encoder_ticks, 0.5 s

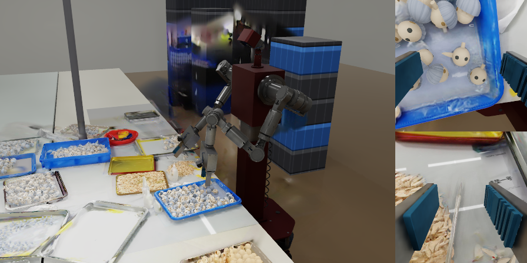R joints 136 -110 13 70 -1 -97 -95, 445 -64 51, 65 -11 -75, -16 -99 0, 42. L joints -117 -87 121 -107 -21 122 -32, 405 295 60, 7 -7 -99, -14 -99 6, 74. Camera 942 1681 839, -32 -88 -34, -94 34 0
3597,800,2198,2845,2038,949,961,42,716,1060,3419,829,1811,3436,1687,74

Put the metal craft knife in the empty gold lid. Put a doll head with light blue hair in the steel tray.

3643,748,2161,2736,2092,940,1067,42,716,1060,3419,829,1811,3436,1687,74
